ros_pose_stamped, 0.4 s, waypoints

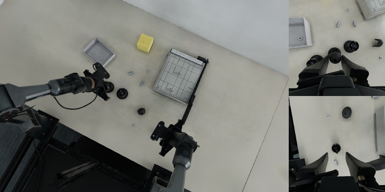R 194 -229 71, 3 26 -96, 99 -10 1, 49. L 279 118 64, 31 -21 -93, -44 -90 5, 35. Camera 130 -156 1101, 17 8 -98, 43 -90 0
right_pose: {position: {x: 0.1941, y: -0.2292, z: 0.0706}, orientation: {x: -0.736, y: -0.664, z: -0.101, w: 0.086}}
right_gripper: {position: 0.0491}
left_pose: {position: {x: 0.2785, y: 0.1183, z: 0.0642}, orientation: {x: 0.958, y: -0.216, z: 0.178, w: 0.068}}
left_gripper: {position: 0.0352}

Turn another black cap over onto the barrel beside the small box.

right_pose: {position: {x: 0.1939, y: -0.2293, z: 0.0706}, orientation: {x: -0.735, y: -0.665, z: -0.100, w: 0.086}}
right_gripper: {position: 0.0502}
left_pose: {position: {x: 0.2779, y: 0.1180, z: 0.0605}, orientation: {x: 0.957, y: -0.216, z: 0.180, w: 0.067}}
left_gripper: {position: 0.0223}
